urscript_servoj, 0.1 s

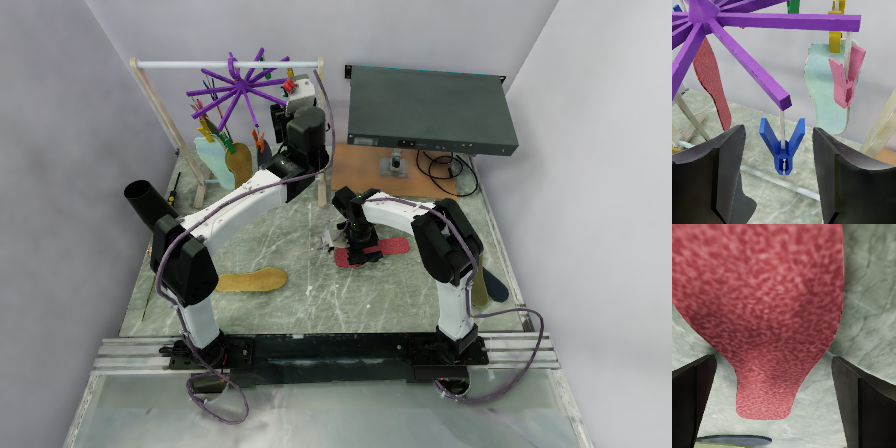R joints 37 117 79 -52 0 -68, 306 -120 13, 0 -1 -100, 97 25 0, 85. L joints -40 106 97 9 -62 0, 481 103 362, 93 38 0, 38 -93 0, 49. Camera -123 6 856, 52 -3 -85, -2 -100 2
servoj([0.6429, 2.0444, 1.3779, -0.9133, 0.0067, -1.1842]) # right
rq_move(1) # right
servoj([-0.6940, 1.8547, 1.7008, 0.1510, -1.0800, 0.0067]) # left
rq_move(108) # left

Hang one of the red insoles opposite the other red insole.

servoj([0.6414, 2.0520, 1.3762, -0.9129, 0.0045, -1.1865]) # right
rq_move(0) # right
servoj([-0.6807, 1.8770, 1.7272, 0.1267, -1.0561, -0.0027]) # left
rq_move(107) # left
